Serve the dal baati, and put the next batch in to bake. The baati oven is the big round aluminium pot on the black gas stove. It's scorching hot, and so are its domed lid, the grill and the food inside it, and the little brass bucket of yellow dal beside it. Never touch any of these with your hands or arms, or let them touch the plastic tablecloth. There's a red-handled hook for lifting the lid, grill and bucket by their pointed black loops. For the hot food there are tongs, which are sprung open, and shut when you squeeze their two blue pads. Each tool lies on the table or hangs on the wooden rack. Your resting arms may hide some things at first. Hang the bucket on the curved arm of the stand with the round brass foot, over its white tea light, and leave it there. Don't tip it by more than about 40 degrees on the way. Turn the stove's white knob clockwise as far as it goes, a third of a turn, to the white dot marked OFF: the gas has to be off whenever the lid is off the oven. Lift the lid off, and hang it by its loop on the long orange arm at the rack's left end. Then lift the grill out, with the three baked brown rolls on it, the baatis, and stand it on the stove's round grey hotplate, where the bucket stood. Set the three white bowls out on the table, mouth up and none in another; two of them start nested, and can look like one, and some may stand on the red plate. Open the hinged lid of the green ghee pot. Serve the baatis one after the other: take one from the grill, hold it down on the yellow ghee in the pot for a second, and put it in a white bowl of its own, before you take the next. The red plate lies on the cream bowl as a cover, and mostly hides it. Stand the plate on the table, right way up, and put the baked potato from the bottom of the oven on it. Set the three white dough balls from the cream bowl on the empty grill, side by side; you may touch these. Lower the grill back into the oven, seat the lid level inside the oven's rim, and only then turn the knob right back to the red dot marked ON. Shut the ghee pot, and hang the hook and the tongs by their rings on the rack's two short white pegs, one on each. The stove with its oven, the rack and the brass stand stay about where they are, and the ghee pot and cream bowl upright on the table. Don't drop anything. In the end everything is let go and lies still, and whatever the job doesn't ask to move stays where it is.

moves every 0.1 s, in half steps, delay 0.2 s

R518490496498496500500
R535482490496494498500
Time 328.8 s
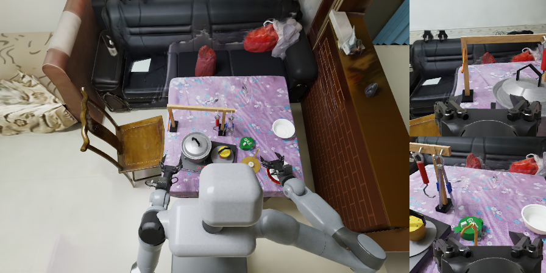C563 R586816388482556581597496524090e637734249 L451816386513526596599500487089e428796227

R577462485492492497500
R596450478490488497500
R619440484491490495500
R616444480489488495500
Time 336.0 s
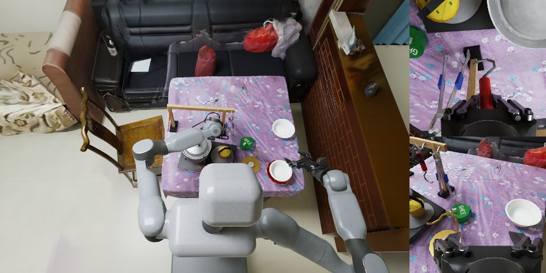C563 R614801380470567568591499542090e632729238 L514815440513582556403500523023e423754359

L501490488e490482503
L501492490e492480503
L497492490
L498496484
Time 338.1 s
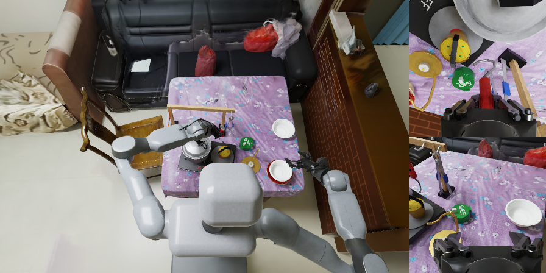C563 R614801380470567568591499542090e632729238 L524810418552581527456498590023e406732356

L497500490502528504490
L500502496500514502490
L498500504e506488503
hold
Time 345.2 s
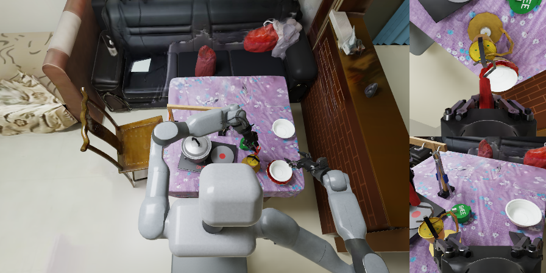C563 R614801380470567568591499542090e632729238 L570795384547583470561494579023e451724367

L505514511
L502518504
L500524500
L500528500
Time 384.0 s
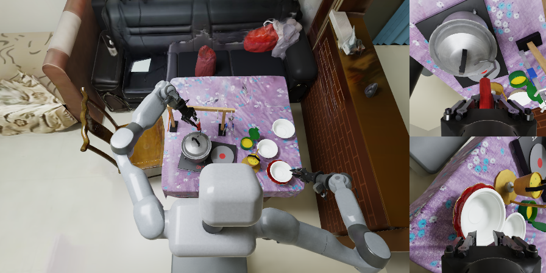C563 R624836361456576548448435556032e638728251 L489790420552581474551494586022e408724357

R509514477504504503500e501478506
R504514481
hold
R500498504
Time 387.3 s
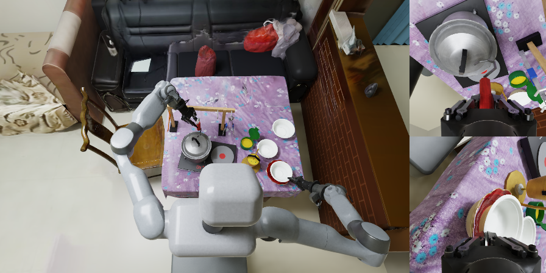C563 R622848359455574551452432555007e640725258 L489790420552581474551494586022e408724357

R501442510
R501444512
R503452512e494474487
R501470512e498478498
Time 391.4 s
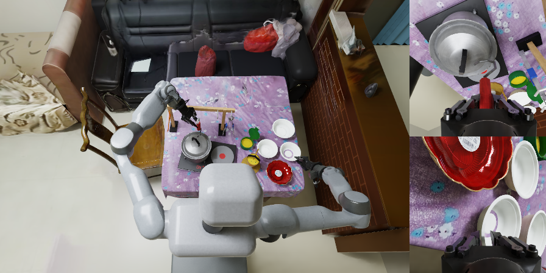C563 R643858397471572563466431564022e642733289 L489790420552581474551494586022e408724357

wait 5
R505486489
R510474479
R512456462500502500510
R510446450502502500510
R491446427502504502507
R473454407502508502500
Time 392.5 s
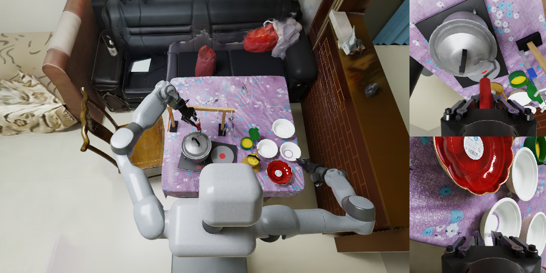C563 R644852389471573562465432564030e642730280 L489790420552581474551494586022e408724357

R459458398502508504500
R455458397500506504500
R453470395500508502500
R445480398502508502500
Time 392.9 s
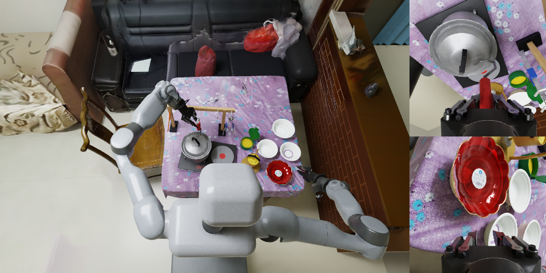C563 R636844370472572564469431565031e640722261 L489790420552581474551494586022e408724357

R440496401500506504500
R445504410500506504500
R458506433500506504500
R468508450
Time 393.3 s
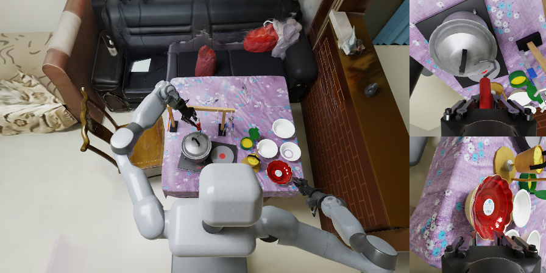C563 R624842351475570566473429565031e635715246 L489790420552581474551494586022e408724357

R483502476
R493500491e494502487
hold
hold
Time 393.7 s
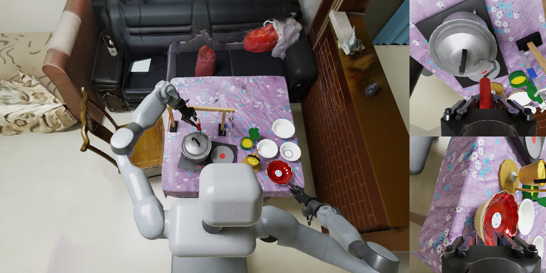C563 R621843346475571566474429566031e633713243 L489790420552581474551494586022e408724357

hold
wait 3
R497514510
R493530523
R488536534
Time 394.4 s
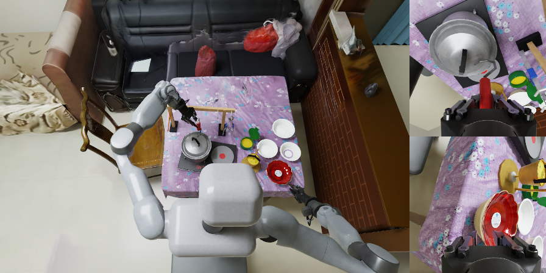C563 R621844346475571566474429566031e633715244 L489790420552581474551494586022e408724357

R486536536
R488530532
R487526528
R492514517500500500469
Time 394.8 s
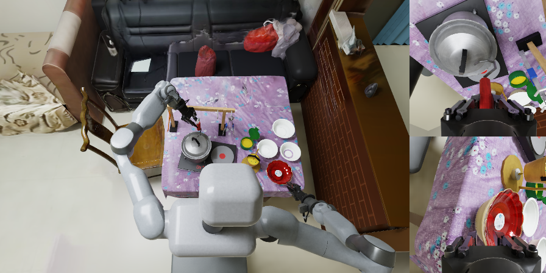C563 R619851353475571566474429566031e637719251 L489790420552581474551494586022e408724357

R495506507500500500469
R500502502500500500480
hold
hold
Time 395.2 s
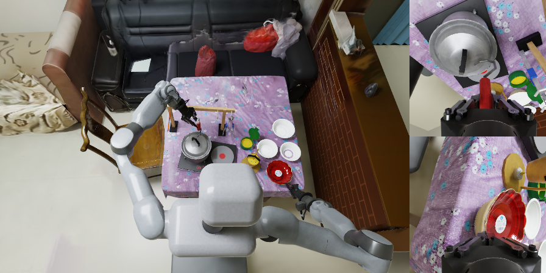C563 R618853354475571566474429566002e638720253 L489790420552581474551494586022e408724357

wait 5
R500484500
R500470500
R502456500
R502448500
R504450500
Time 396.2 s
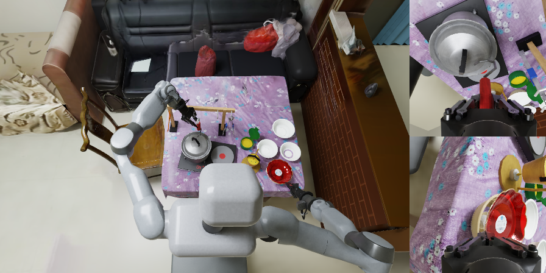C563 R618848354474571566474429566002e637719250 L489790420552581474551494586022e408724357

R504458500
R504478500
R502492500
hold
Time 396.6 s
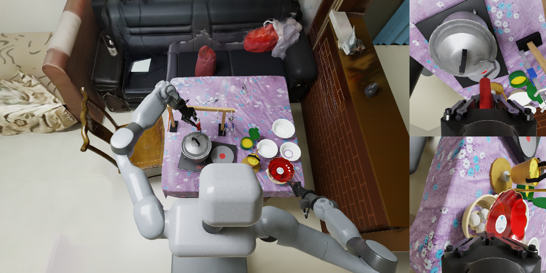C563 R618840355475570566474429566002e634716244 L489790420552581474551494586022e408724357

hold
R500498516
R500496534
R496492567
R495490589
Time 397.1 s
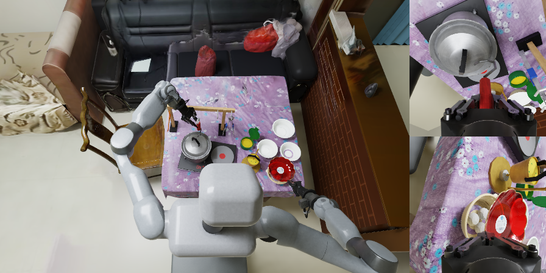C563 R618840357475571566475429566002e635717246 L489790420552581474551494586022e408724357

R492488614
R491488628
R488486636
R489484638502496498499
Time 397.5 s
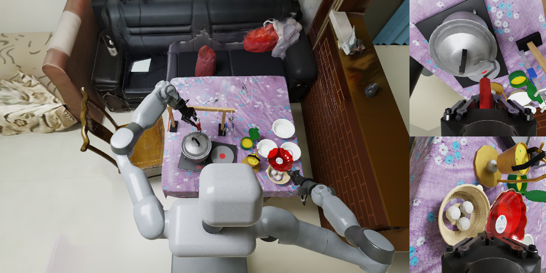C563 R618839376476571566475430567002e639723257 L489790420552581474551494586022e408724357

R489484638
R489482638
R486484637504498498499
R482484635
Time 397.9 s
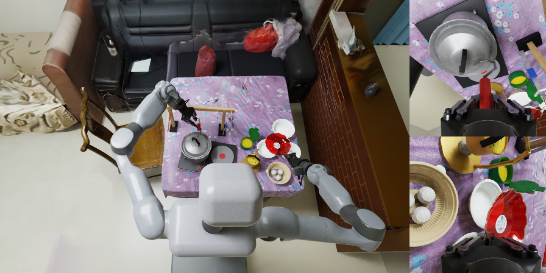C563 R617837402476572565474430567002e642729277 L489790420552581474551494586022e408724357

R472488632
R466488633502498498499
R451506627
R438522618502498498499
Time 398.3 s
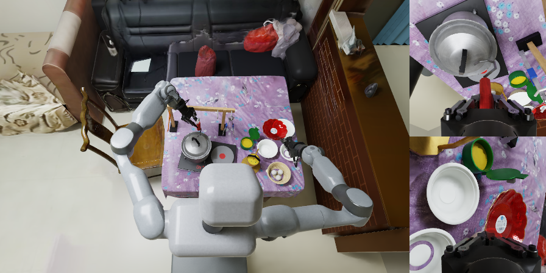C563 R614835427477571566473430566002e640734298 L489790420552581474551494586022e408724357

R426558588
R421584562
R430596535
R440592521e456536568
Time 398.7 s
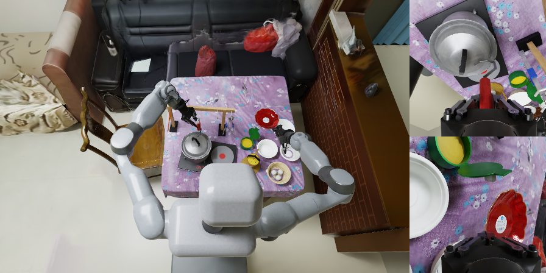C563 R603844447477570567473429565002e633739317 L489790420552581474551494586022e408724357

R463574511e465526547
R482558502
R496538500
R498528498
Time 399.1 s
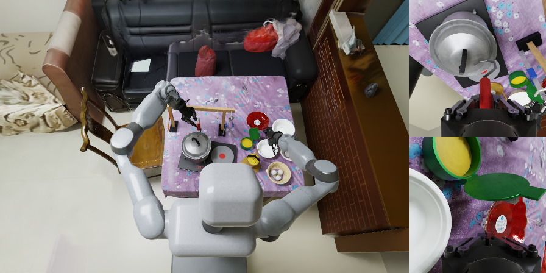C563 R595858450477571567472429565002e627745328 L489790420552581474551494586022e408724357

R498516500500498498521
R498508500500498498521
R498502500500500500516
R500502500500500500505
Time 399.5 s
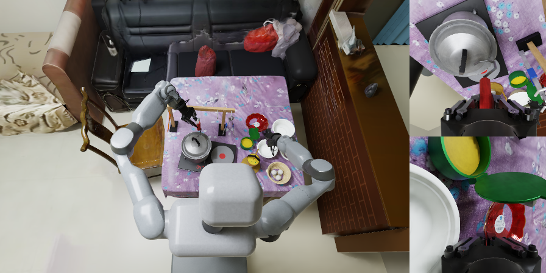C563 R595861450477571566472430565017e625747329 L489790420552581474551494586022e408724357

hold
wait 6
R504486485
R507472473
R516450462503492496500
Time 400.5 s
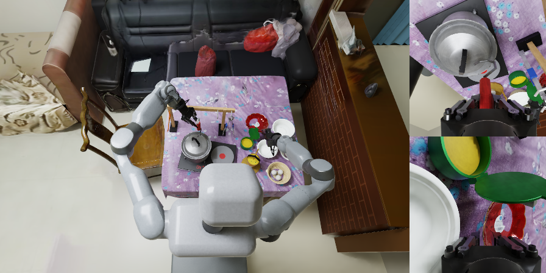C563 R594861449477571566471430565022e626746328 L489790420552581474551494586022e408724357

R519438453507484489500
R516430452511470478500
R511428454517456472500
R509424457522450469500
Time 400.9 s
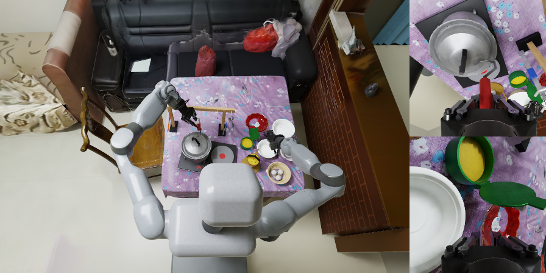C563 R596851440474571566456431557022e632740319 L489790420552581474551494586022e408724357

R511426456522452467500
R509426455522454469500
R505422459525452471500
R509424457524452469500
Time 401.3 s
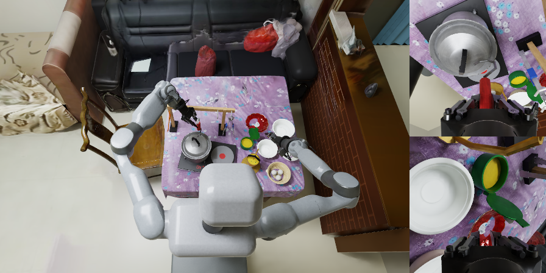C563 R595837431465568565424439523022e638733306 L489790420552581474551494586022e408724357

R511424456526454469500
R507422459529454470500
R507422459529454472500
R508424463529458472500
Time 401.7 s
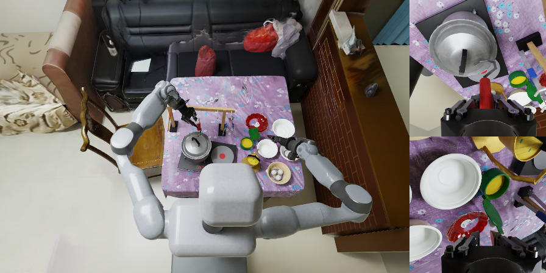C563 R595822419456565562411462476022e642731291 L489790420552581474551494586022e408724357

R508430465529462474500
R505442473522470481500
R506458481517480488500
R503474494509490495500
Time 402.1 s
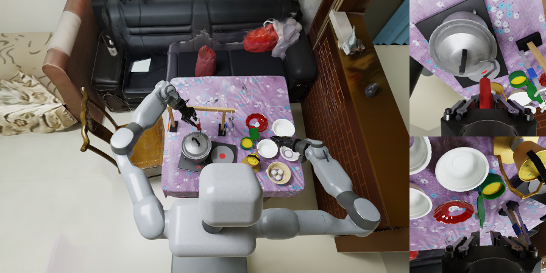C563 R595811413451563560416482450022e643731282 L489790420552581474551494586022e408724357

R502488498
R502494502
R502494502
R502496502
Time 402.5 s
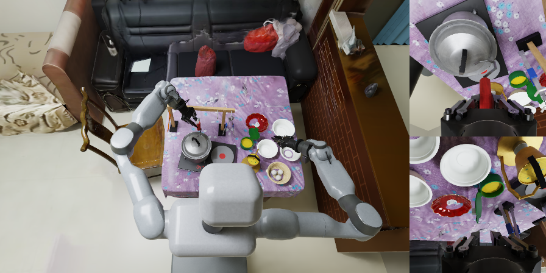C563 R595808412449562560418485445022e643731279 L489790420552581474551494586022e408724357

R502496502
R502496502
R502496502
R502496502
R500496502
R500496502
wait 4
L494500487498498500490
L489500473
L483500460500498502490
L482502452500498504490e456464469
